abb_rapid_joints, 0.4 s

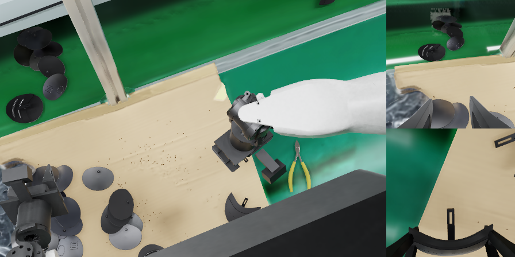R joints -51 -57 91 117 50 38 66, 368 -171 51, -1 0 -100, -29 96 1, 69. L joints -27 10 3 -125 7 36 8, 458 231 135, 87 -17 -47, -18 -98 1, 39. Camera 150 30 989, 31 -13 -94, -38 -92 0
T_ROB_R: MoveAbsJ [-51.4,-57.0,90.9,117.4,50.2,38.2,66.2], vmax, fine, tool0;
T_ROB_R: g_MoveTo 68.8;
T_ROB_L: MoveAbsJ [-27.4,9.9,2.8,-125.1,6.9,35.8,8.1], vmax, fine, tool0;
T_ROB_L: g_MoveTo 38.9;

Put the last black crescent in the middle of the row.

T_ROB_R: MoveAbsJ [-50.4,-54.2,91.0,122.3,46.8,28.8,72.8], vmax, fine, tool0;
T_ROB_R: g_MoveTo 27.3;
T_ROB_L: MoveAbsJ [-17.8,23.9,1.5,-119.3,9.8,45.4,22.0], vmax, fine, tool0;
T_ROB_L: g_MoveTo 40.0;
